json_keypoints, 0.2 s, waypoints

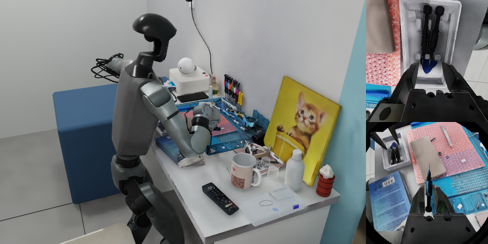R 219 -7 64, 8 69 -72, 97 -23 -11, 14. L 114 206 17, 2 -28 -96, -99 -11 1, 48. Camera -248 -1051 739, 30 82 -49, 94 -35 0
{"right": {"points": [209.1, -89.0, 150.5, 202.6, -2.7, 65.7, 235.5, -10.5, 62.0]}, "left": {"points": [111.6, 239.8, 132.2, 80.2, 202.4, 17.5, 147.3, 210.0, 16.5]}}

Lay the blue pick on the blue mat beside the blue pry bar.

{"right": {"points": [209.1, -89.0, 150.4, 209.5, -4.2, 64.9, 228.8, -8.9, 62.7]}, "left": {"points": [114.7, 239.7, 132.4, 86.3, 202.6, 16.8, 153.7, 209.7, 17.9]}}
